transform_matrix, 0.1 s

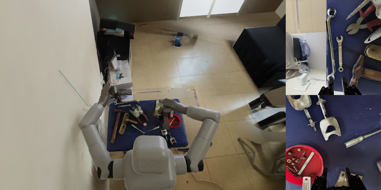R 398 -167 86, -4 1 -100, 11 99 0, 37. L 604 207 126, 15 -16 -97, -99 -7 -14, 18. Camera -83 26 1348, 51 -2 -86, -6 -100 -2
right matrix: -0.993 0.107 -0.042 0.398 0.107 0.994 0.008 -0.167 0.043 0.003 -0.999 0.086; gripper: 0.037
left matrix: 0.041 -0.987 0.154 0.604 -0.984 -0.066 -0.163 0.207 0.171 -0.145 -0.975 0.126; gripper: 0.018

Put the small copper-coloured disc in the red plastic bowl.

right matrix: -0.990 -0.136 -0.043 0.399 -0.136 0.991 -0.002 -0.127 0.043 0.003 -0.999 0.083
left matrix: 0.040 -0.987 0.153 0.604 -0.985 -0.065 -0.163 0.207 0.171 -0.144 -0.975 0.126; gripper: 0.017
